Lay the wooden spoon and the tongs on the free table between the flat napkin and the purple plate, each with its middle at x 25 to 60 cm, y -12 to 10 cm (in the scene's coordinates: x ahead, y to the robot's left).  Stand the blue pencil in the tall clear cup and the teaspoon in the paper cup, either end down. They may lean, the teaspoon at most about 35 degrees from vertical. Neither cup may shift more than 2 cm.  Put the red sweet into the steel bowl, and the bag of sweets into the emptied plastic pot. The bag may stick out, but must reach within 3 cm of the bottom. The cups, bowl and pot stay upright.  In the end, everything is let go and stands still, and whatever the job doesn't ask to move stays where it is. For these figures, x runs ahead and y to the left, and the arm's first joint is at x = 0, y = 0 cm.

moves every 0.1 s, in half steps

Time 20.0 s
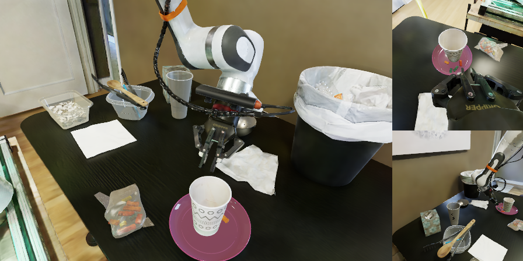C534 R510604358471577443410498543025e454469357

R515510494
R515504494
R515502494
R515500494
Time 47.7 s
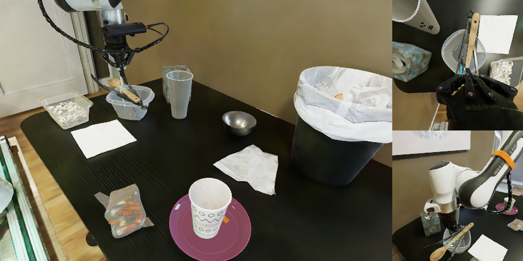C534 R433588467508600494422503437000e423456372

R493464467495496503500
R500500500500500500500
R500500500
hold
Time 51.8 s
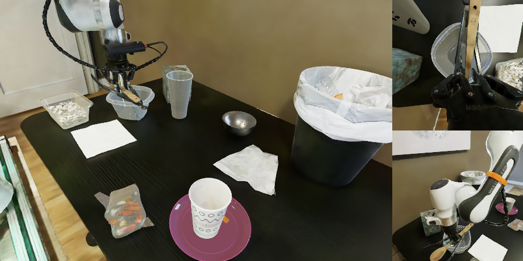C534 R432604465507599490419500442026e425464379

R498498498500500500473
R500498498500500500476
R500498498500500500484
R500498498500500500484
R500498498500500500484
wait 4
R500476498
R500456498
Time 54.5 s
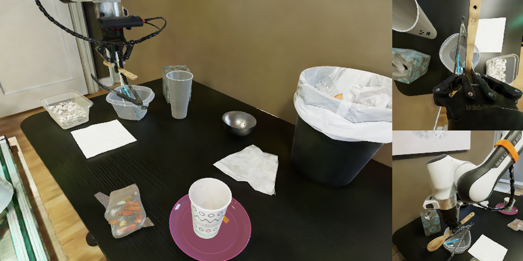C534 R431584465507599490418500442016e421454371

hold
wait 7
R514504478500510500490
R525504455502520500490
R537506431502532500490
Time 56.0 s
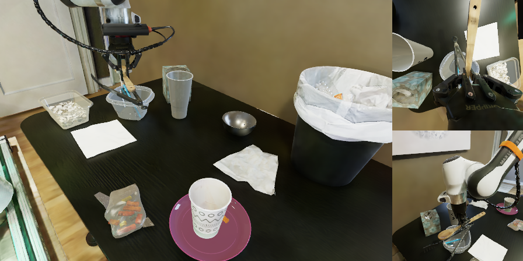C534 R440586449503599489407498463016e422449363

R537496409509544495490
R539496409507544495490
R539496409507544495490
R540496413509544497490
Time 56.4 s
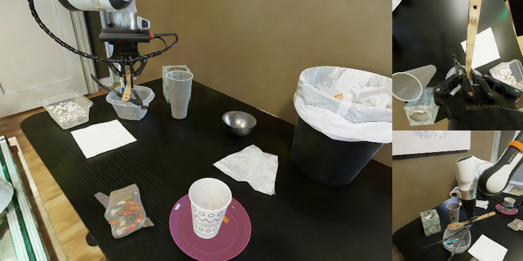C534 R447587436501599489401499483016e420445357

R542498416509544497490
R548498419509544495490
R550500419507544495490
R553502423507544495490
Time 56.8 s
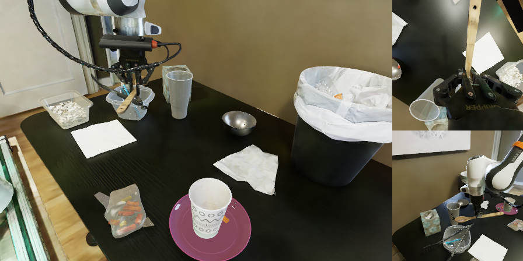C534 R455588424499600491400499504016e420442351

R556504428507544495490
R561506435507546495490
R563506437507546495490
R566508442507546495490
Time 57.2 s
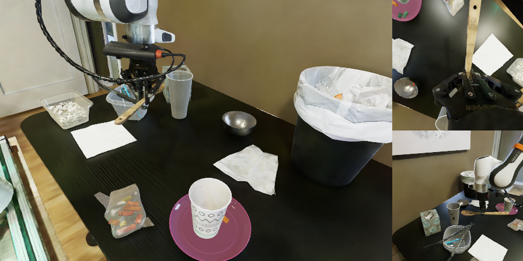C534 R465589413498600493403500526016e421441347

R569510446507544495490
R573510451507544495490
R576512456507544495490
R579516462507544495490
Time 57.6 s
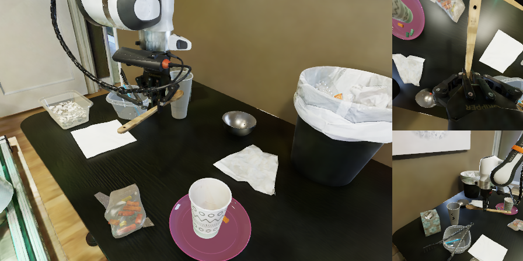C534 R474590405498600495410501544016e423441345

R580522466507544495490
R584528469505542497490
R587532474505542497490
R591538478505542497490
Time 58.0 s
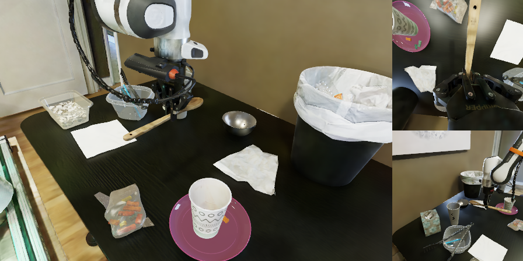C534 R487592396499600497423501563016e427442344

R592544480505542497490
R588558484505538497490
R583570487504536499490
R570588493502530498490
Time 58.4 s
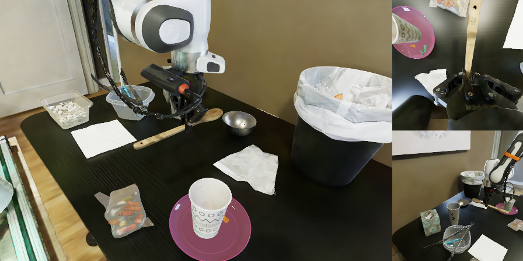C534 R498598390500600499436500576016e435447346

R561600500502524498490
R545604507502516498490
R532600513502512498490
R526588514500508498490
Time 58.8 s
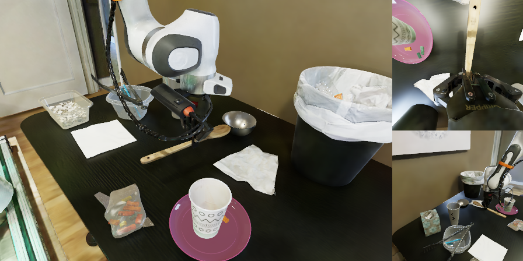C534 R502610389499600500441500581016e443454349

R522574516500506498490
R520560515
R518550517
R516542515
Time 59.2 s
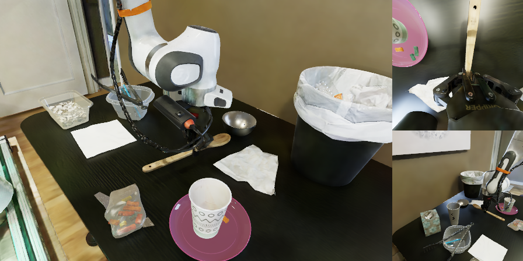C534 R503617389499600500442500582016e448459352

R514534514
R514532514
R514532514
R512530514
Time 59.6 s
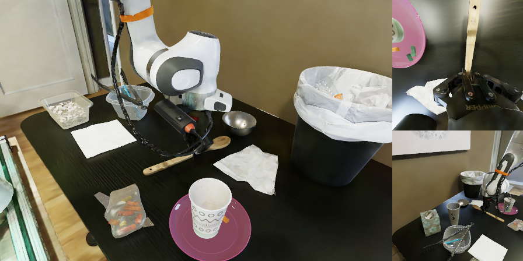C534 R503620389499600500443500582016e450461353

R512528512
R512526512
R512524512
R512522512
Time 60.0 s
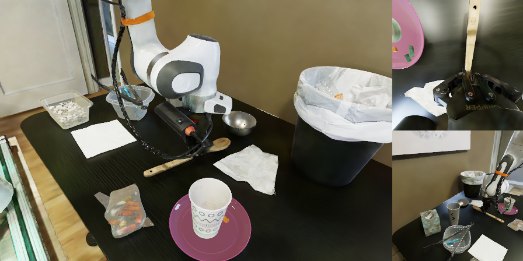C534 R503621389499600500443500582016e450462353

R510520514501502496518
R510518514501502496518
R510516512501502496518
R510516512501502496509
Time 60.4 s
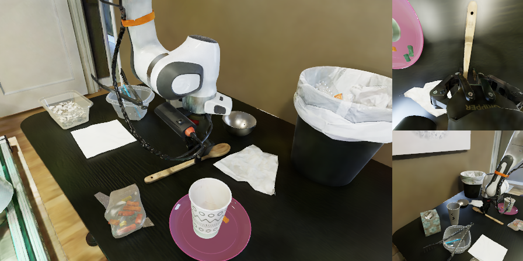C534 R504622389499600500443499582034e451463354

R510516512
R509514509
R505512507
R503506505
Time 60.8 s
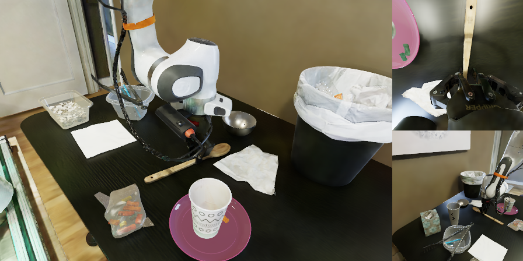C534 R504624391500600500444500583034e451464355

hold
hold
R501496496
R498496498
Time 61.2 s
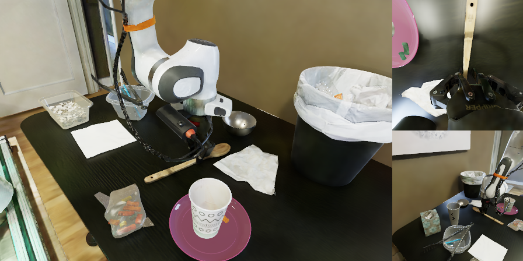C534 R505624391501600500443500582034e452465355

R498496498
R498496500
R498496500
R498496500
R498496500
R498496500
R498496500
R498496500
R498496500
R498496500
R498496498
R496498497
R496498497
R496500497
R494500497
R494470497
R494440497
R494400499
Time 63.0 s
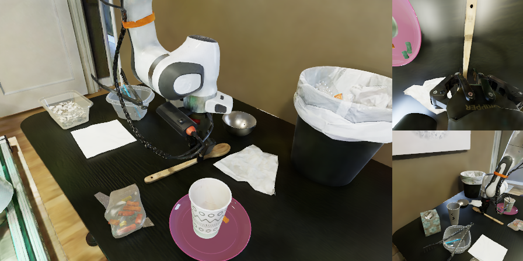C534 R505622391501600500443501582034e451463355

R492370501500498502500
R478356513500490502500
R464354523498484502500
R450378536498476502500
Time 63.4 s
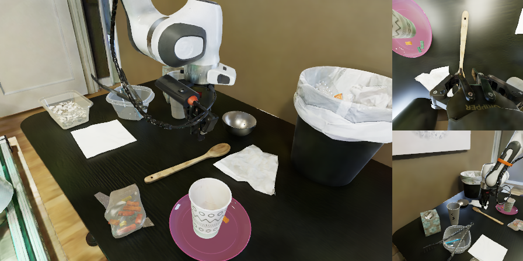C534 R504601394501600500441501581034e440451349

R440404545497468504500
R435434554495462503500
R434456560495458503500
R433476566495456503500
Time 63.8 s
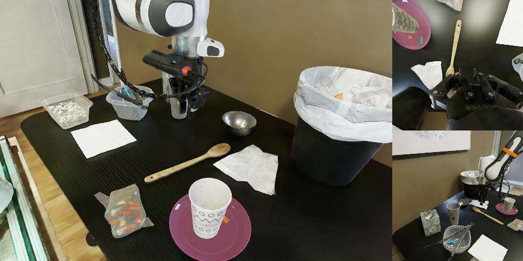C534 R497591401501600498431502572034e432445346

R434486568495456503500
R436494571495454503500
R438496573496454501500
R441496576496454501500
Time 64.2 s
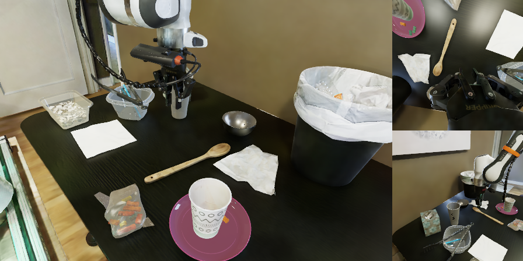C534 R485589412501600496416503554034e428444349

R445494580495454503500
R446494583495454503500
R448494585497454504500
R448498587497454504500
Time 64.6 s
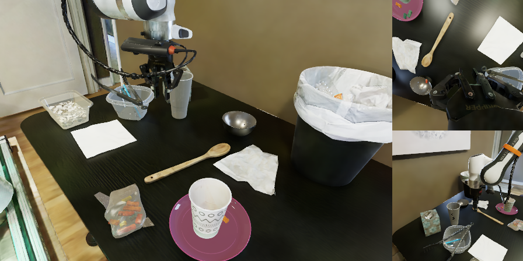C534 R475587422501600494407503536034e426444351

R447502589495452503500
R447506591495452505500
R447510593495454505500
R448512595495454505500
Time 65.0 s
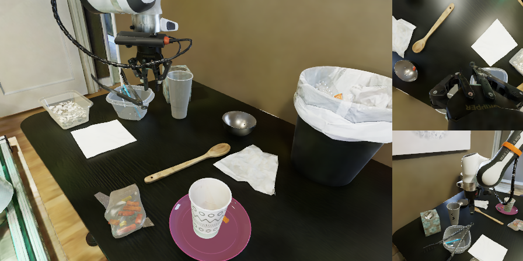C534 R466585432503600493401504515034e424445355

R448512595495454505500
R446512597495454505500
R446512599495454505500
R444514598495454505500
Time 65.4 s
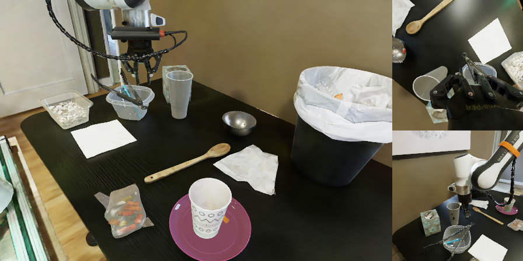C534 R458585442504600491400504497034e424447359

R444514596495454505500
R462516575495464505500
R467524570495468505500
R472528562497470506500
